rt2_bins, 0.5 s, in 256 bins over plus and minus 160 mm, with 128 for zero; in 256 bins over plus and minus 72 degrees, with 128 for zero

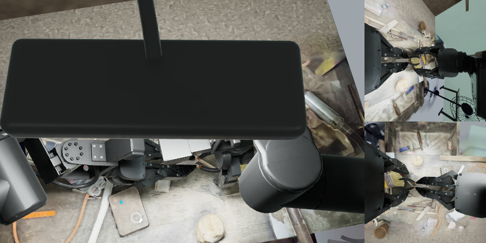R 336 -18 94, -3 12 -99, 97 23 0, 62. L 329 34 96, 12 -83 -54, -99 -13 0, 15. Camera 135 42 894, 33 0 -94, 1 -100 0

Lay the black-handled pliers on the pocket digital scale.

0 133 110 155 128 128 128 107 128 152 128 128 128 141 255
